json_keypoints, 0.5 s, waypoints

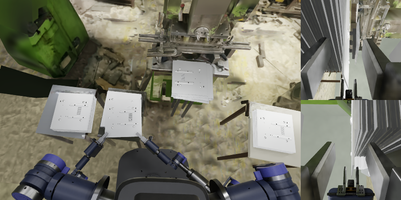R 294 121 108, 63 78 0, 0 0 -100, 30. L 288 337 106, 81 -58 0, 0 -1 100, 30. Camera 71 50 1347, 36 0 -93, 3 -100 2
{"right": {"points": [218.8, 27.6, 108.4, 294.3, 120.9, 133.1, 294.2, 120.9, 83.3]}, "left": {"points": [190.8, 406.9, 106.3, 288.3, 336.8, 131.0, 288.3, 337.1, 80.9]}}

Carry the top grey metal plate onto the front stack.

{"right": {"points": [222.5, 27.3, 109.7, 298.2, 120.4, 135.1, 298.2, 120.5, 84.3]}, "left": {"points": [193.1, 406.2, 106.2, 290.1, 335.5, 131.4, 290.1, 335.7, 80.6]}}
